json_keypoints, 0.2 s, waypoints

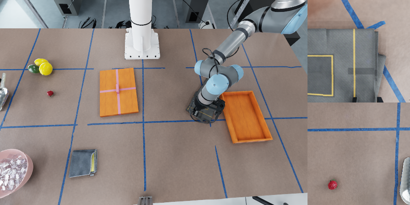R 438 -711 219, -5 12 -99, -2 -99 -12, 88. L 550 299 36, 0 -1 -100, 86 -51 1, 33. Camera 848 4 825, -42 6 -91, 5 100 4
{"right": {"points": [443.7, -725.8, 337.5, 438.9, -657.9, 224.9, 436.7, -764.7, 212.1]}, "left": {"points": [549.8, 299.9, 156.5, 572.8, 285.5, 36.7, 527.6, 312.6, 36.3]}}

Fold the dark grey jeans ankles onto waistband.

{"right": {"points": [443.7, -725.7, 337.5, 438.9, -657.9, 225.0, 436.8, -764.7, 212.1]}, "left": {"points": [549.9, 301.1, 154.8, 572.9, 287.0, 34.9, 528.1, 313.7, 34.6]}}
